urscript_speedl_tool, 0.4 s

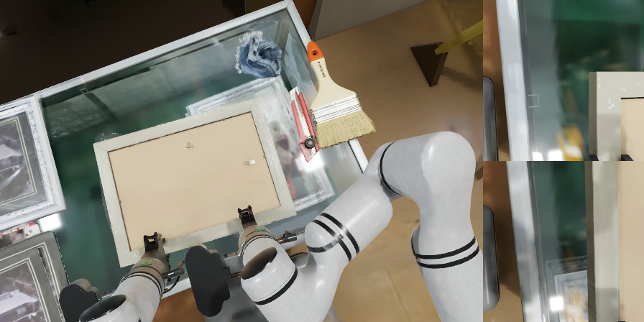R 13 722 19, -7 97 22, -27 -23 93, 22. L -150 723 -27, -7 97 22, -27 -23 93, 25. Camera 755, 0 98 20, 100 0 0

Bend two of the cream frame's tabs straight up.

speedl(in_tool([0.000, 0.000, -0.002, 0.00, 0.00, 0.00]), a=5) # right
rq_move(83) # right
speedl(in_tool([0.000, -0.001, -0.001, 0.00, 0.00, 0.00]), a=5) # left
rq_move(84) # left
